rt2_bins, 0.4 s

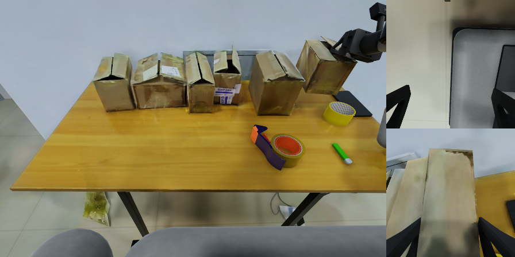R 690 -439 226, 82 8 -56, -7 -97 -24, 59. L 172 239 -340, 15 1 -99, 1 -100 0, 89. Base. Camera 63 58 481, 72 -1 -69, -1 -100 0

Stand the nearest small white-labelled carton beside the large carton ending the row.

0 128 128 128 128 128 128 102 128 128 128 128 128 128 2 144 127 128
